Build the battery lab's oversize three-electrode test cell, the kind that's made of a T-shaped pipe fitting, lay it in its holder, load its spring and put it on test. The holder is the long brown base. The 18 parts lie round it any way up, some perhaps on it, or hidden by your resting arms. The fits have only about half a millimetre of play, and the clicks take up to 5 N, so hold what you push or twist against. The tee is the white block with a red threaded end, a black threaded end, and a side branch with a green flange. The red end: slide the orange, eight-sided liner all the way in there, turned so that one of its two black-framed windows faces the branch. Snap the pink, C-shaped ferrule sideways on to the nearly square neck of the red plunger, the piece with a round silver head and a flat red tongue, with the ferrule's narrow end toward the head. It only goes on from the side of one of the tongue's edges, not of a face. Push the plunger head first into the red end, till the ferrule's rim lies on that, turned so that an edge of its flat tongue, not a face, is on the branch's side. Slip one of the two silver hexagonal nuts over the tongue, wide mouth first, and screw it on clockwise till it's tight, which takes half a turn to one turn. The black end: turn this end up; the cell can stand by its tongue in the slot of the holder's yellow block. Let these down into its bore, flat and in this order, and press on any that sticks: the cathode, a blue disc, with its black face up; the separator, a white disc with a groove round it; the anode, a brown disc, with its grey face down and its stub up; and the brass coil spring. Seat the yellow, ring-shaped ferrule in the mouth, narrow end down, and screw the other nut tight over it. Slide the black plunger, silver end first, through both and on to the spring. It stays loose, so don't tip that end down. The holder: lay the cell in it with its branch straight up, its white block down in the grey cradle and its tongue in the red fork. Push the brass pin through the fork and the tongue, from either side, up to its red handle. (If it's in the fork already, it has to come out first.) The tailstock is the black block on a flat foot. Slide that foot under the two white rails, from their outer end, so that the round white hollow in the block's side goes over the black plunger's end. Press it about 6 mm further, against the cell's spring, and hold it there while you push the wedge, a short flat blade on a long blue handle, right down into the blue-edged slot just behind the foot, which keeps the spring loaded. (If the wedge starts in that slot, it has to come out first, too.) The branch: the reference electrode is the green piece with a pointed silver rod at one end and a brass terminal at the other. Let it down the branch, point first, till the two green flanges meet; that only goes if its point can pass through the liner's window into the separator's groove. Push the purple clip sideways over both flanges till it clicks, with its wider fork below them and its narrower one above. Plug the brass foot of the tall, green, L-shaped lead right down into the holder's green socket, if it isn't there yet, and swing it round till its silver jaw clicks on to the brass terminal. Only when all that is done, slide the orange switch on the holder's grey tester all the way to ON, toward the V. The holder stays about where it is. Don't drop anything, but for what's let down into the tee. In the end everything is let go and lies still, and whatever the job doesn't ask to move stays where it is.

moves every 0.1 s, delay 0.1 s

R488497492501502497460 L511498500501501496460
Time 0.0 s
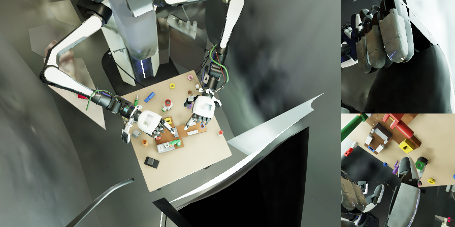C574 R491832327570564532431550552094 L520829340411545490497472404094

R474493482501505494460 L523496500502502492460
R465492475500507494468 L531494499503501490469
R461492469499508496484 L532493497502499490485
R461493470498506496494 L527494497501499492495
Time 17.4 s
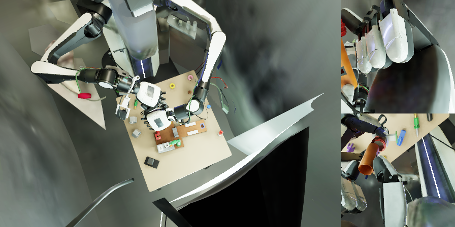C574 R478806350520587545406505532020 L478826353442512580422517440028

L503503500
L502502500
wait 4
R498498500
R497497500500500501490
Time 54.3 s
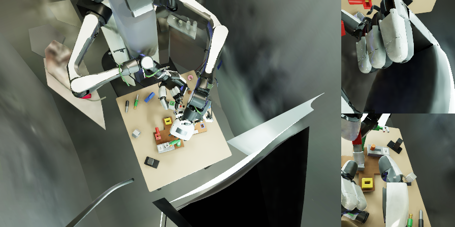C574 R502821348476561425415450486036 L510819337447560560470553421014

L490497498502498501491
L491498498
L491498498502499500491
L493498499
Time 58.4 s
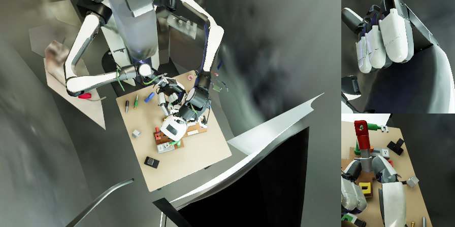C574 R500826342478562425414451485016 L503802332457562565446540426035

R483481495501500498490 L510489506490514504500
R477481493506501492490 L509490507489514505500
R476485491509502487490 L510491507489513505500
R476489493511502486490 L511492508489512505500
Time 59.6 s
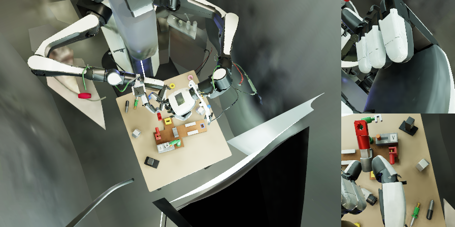C574 R486814344516588455405502470016 L511792339475588541408492461035

R491491502512495488490 L512500512485506506500
R493492502512494489490 L513502514485506507500
R496491504511492489490 L513503515485505507500
R498492505510490490490 L514505516485503507500
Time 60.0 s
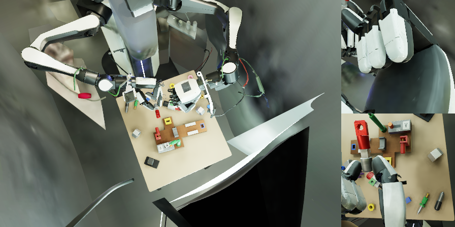C574 R484810347535590474410524463016 L514790343471593523406476476035

R500492505510489490490 L514507517485502507500
R502492505510489491490 L515510520485501506500
R504493506510488491490 L516512521485500506500
R506493508510487491490 L516516525486497505500
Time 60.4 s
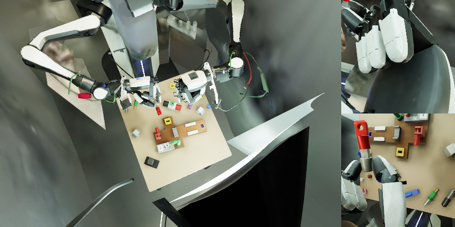C574 R484807349549587493421541455016 L517790347462592500408462489035

R508494509510486492490 L516520528486495504500
R510494509510486492490 L516525531489493502500
R511494509509485491490 L516529533493491500500
R511495510508485492490 L514533534497490496500
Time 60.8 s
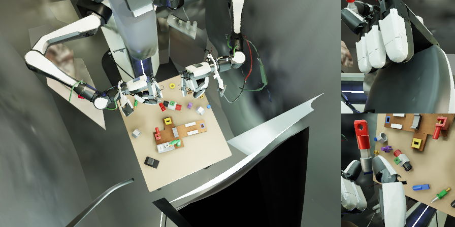C574 R487804353558581514435556448016 L521795355457587476411454494035

R512496510508485492490 L512535535500489494500
R509497507506490495490 L507525525502493496500
R510498507505491495490 L506527525505493494500
R511495509505489494490 L506528523502490492500
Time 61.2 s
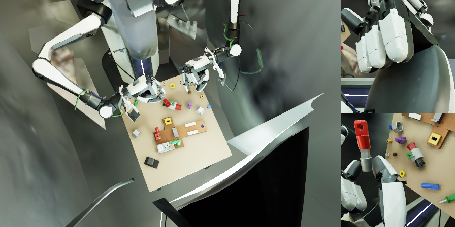C574 R490803356560574531449565444016 L525805365465587467410458485035

R511496508505490495490 L504528525504492492500
R507498504503495497490 L502531527507493492500
R503499502 L504531525505491491500
L503532525506492492500
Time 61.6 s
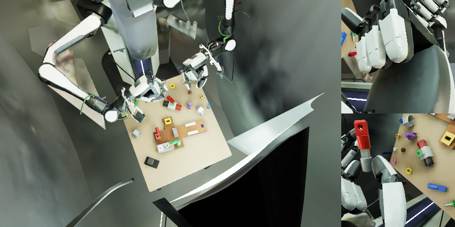C574 R493802358560569540458570442016 L527813371477590463409466475035

L500534527508493492500
L500534526507492492500
L500535526507492493500
L499537526507492495500
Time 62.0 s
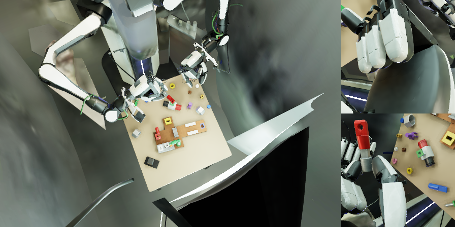C574 R493802359560569541459570442016 L530825380496594465410481460035

L497538526507492496500
L496539527507492496500
L494526519505495499500
L493527519505495500500
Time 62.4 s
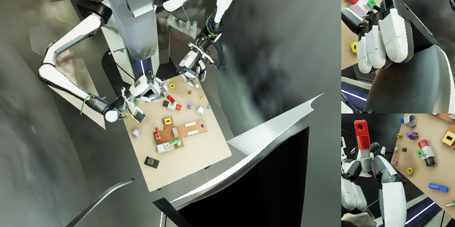C574 R493801359560569541459571443016 L532838387508595470414492450035

L497528518503494497500
L497531520504494498500
L495527517504495500500
L494522514504497501500
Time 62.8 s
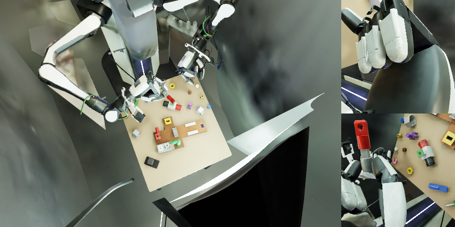C574 R493801359560568541459571443016 L532846393516595473418498443035

L494518511503498500500
L495515509
L495513508
L496511507501499501500
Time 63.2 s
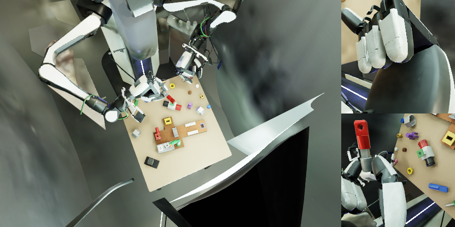C574 R493801359560568541459571443016 L531852396517595475419499441035

L498509506501498500500
L498509505
L497509505
L498508505501499500500
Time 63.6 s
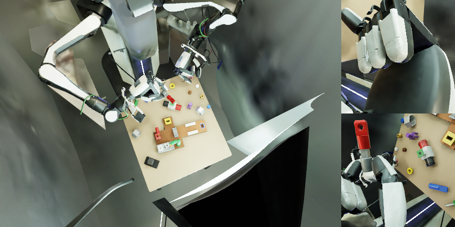C574 R493801359560568541459571443016 L530855398518595476420500440035

L499505503
L498502502
hold
hold
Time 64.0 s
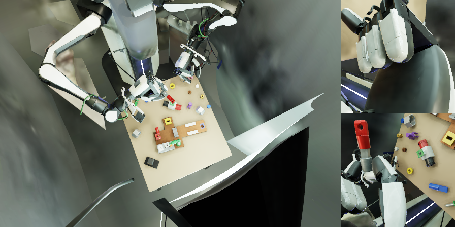C574 R493801359560568541459571443016 L530857398518596477421500439035

L497505504
L494507506501501500500
L493508507
L495507506
L496507505
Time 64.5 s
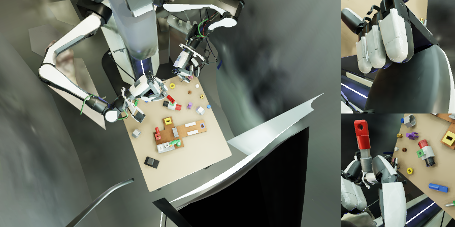C574 R493801359560568541459571443016 L528858400518596477420501440035

L496507506
L496506505
L497505505
L497505504
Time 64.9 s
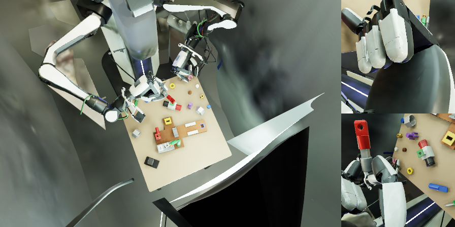C574 R493801359560568541459571443016 L527861402518596477420501440035

L498504503500500501476
L499502502500500501476
L500501501500500500485
L500500501500500500494
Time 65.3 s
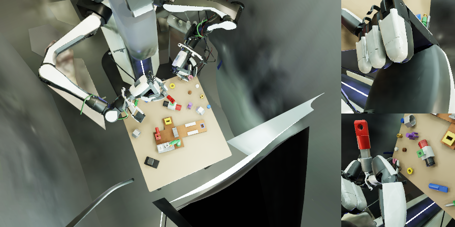C574 R493801359560568541459571443016 L527862402518596477420501440025

L499500501500500500494
L499500501500500500494
L500500500501500500504
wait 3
L499485498500500501500
L498469496500500503500
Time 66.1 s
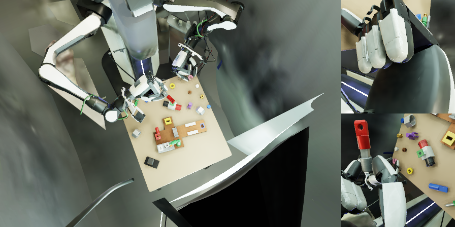C574 R493801359560568541459571443016 L526861403518596478420501440025

L496460488501500509500
L496459482502501514500
L497458476500503514500
L498458474499503514500
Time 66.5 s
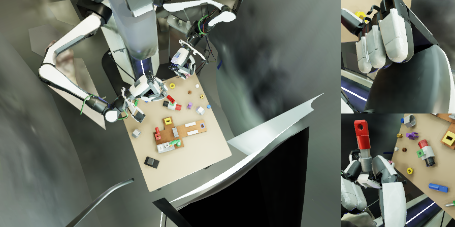C574 R493801359560568541459571443016 L522849400499599484421489440025

L498459474498503514500
L498460475498504514500
L497462475498505514500
L499464475498505514500
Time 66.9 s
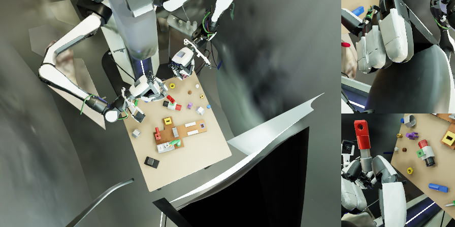C574 R493801359560568541459571443016 L517836392472595488423471443024

L499466476498506514500
L499468477497506515500
L498470477498506515500
L497472478499507515500
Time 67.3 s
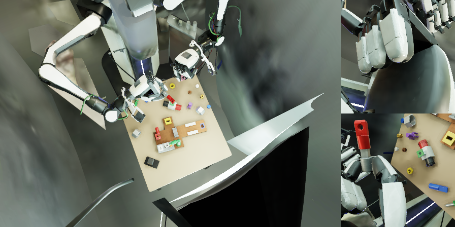C574 R493801359560568541459571443016 L515824385450586493427454449024

L496473478499508515500
L495475479499509515500
L494476479500510515500
L493477479501511515500
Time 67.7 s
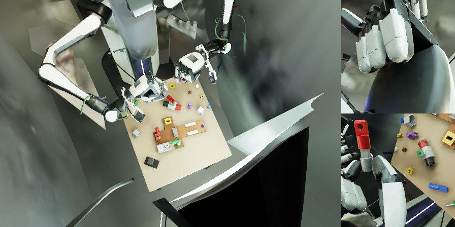C574 R493801359560568541459571443016 L512814379432574503433440456024

L493477478502512514500
L492477478503513513500
L491477477503513512500
L491477477504513511500
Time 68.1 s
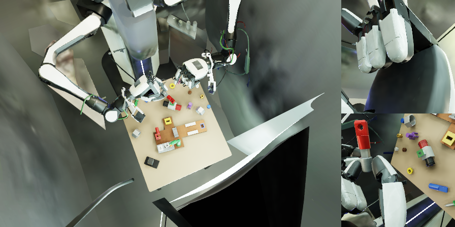C574 R493801359560568541459571443016 L509806373422558521438431462024

L490477478506514509500
L489477477507515508500
L488478476508514506500
L488480476509513505500
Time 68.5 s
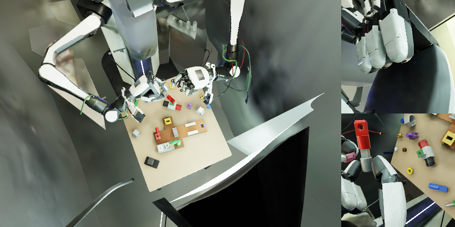C574 R493801359560568541459571443016 L507798367422545544439429465024

L489490481505508503500
L490499486501504501500
L492504493
L494504494501502501500
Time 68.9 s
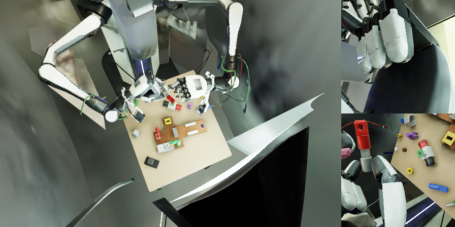C574 R493801359560568541459571443016 L503795361425539554438429466024

L495504494
L494504494502501500500
L495504496
L497502498
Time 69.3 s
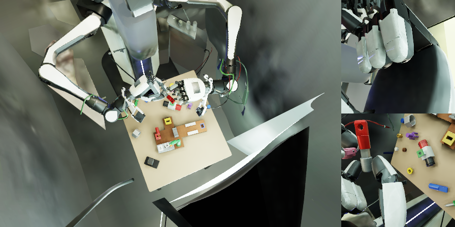C574 R493801359560568541459571443016 L502796359426538556438429466024

hold
hold
hold
L498500499500500502500
L497501498
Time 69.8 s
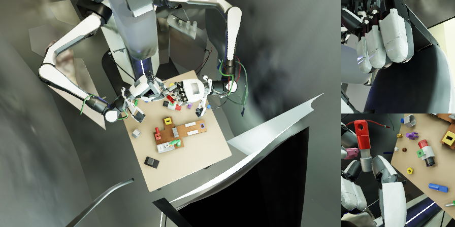C574 R493801359560568541459571443016 L501796358426537556438429465024

L497502498
L497502498
L498501499
hold
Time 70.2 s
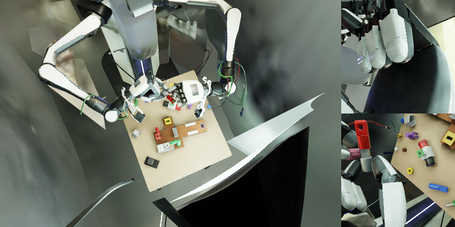C574 R493801359560568541459571443016 L500797358426536556439429465024

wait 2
L498501498
L497502497
L498502497
L500501497
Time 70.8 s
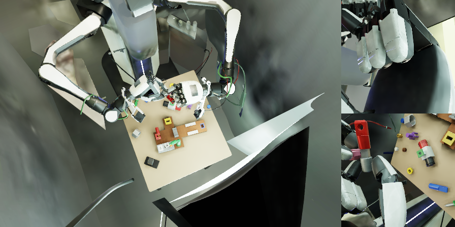C574 R493801359560568541459571443016 L500797357426536556439429465024

L500502497
L499502497
L498503498
L497503498
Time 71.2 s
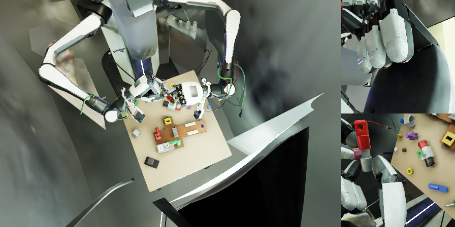C574 R493802358560569541458571443016 L499798356426536556439429465024

L498502498
L499501499
hold
hold
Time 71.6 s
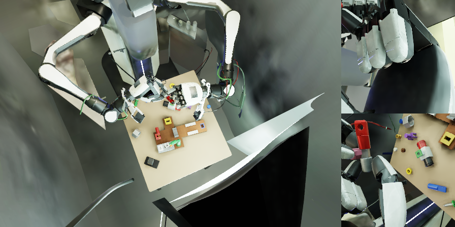C574 R493802358560569540458570443016 L499798356426536556439428465024

L500501498
L501501497
L500502497
L498504496
L497506496
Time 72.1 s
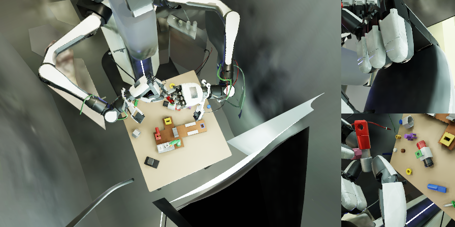C574 R493802358561569540458570443016 L499798356426535557439428466024

L495507495
R501499502 L494508495
R501499502 L494509495
R501498503 L493510494
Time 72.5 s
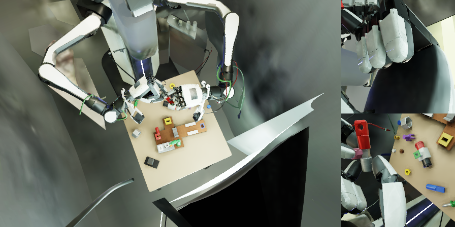C574 R492802357560570539457570443016 L499799355425535557440428466024

R501498504 L492510494
R501497504 L493509494
R502497505 L493508496
R502496505501498498490 L494508496
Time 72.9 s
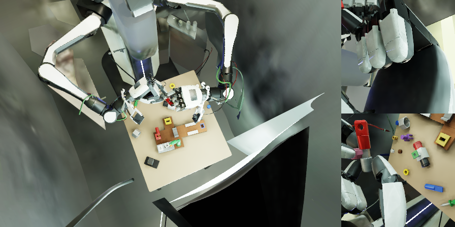C574 R492803356560570538455569443016 L499800354425534557441427466024

R502496505501498498490 L494508496
R502496505501498498490 L494507497
R502496506 L494508497
R503496506 L494507497
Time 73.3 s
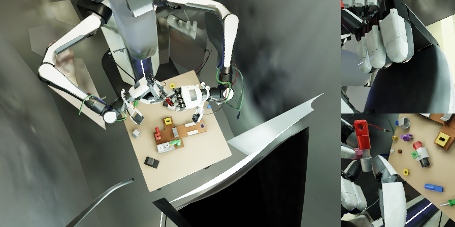C574 R492803356560570538455569443016 L498800354425534557441427466024

R503496506 L495507497
R503496505 L495509497
R502496505 L496510497
R502496506 L496511497
R502496505 L497512497
R502497504 L497511497
R501498502 L497509497
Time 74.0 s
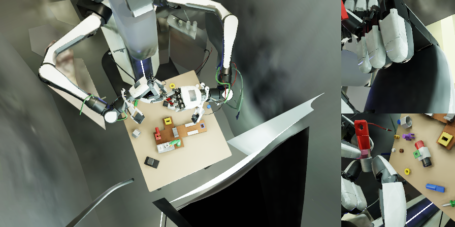C574 R492803357560570540457570443016 L498801354425534557441427466024

R500498501 L497508497
L498508497
L498508497
L498507497
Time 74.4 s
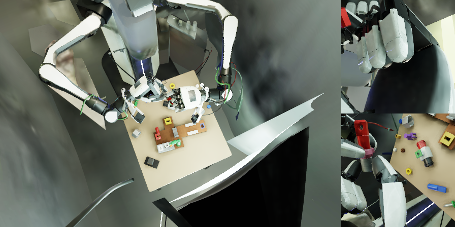C574 R493802358560569540458570443016 L497801354425534557441427466024

L499507498
L499507498
R500500499500500500521 L500505499
R500500499500500500521 L502503501
R500500500500500500515 L502502501
R500500498499501500509 L503501500
R500501497499501501506 L503500500
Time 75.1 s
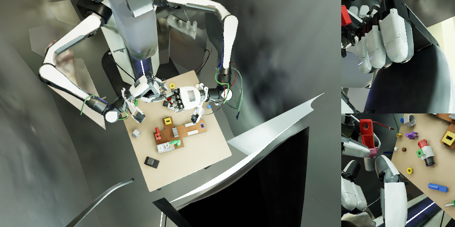C574 R493802359560568541459571443024 L497802354426535557440428466024

R500502497500501501505 L503500500
R499502497 L503500500
R499502497 L503500500
R499501498 L502500501
R499501498
R500501498
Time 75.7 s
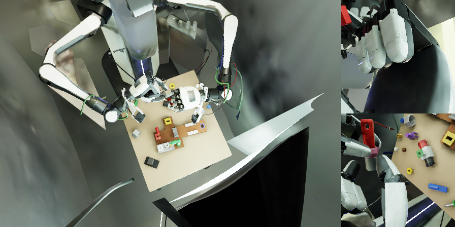C574 R493802359560569541459571442027 L497802353425535556440428465024

hold
hold
hold
hold
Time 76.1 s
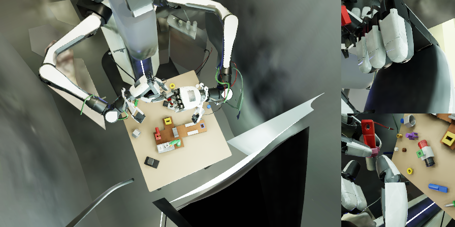C574 R493802358560568541459571443027 L498803354426536556439429465024

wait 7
R487496498499500501518 L510498504
R474490495499501501518 L519498508
R482504496491500500514 L529504505
R495522498483500500509 L534509500
